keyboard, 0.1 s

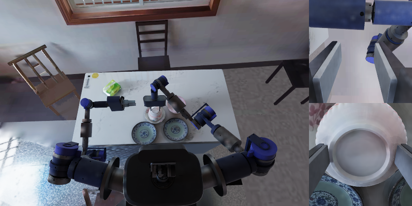R -20 1293 673, 1 100 0, 100 -1 1, 58. L -168 1135 641, 100 -1 3, -1 -100 1, 29. Camera 1399, -2 87 49, 100 2 0

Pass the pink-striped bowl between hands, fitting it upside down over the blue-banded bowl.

R> x5 L> x1
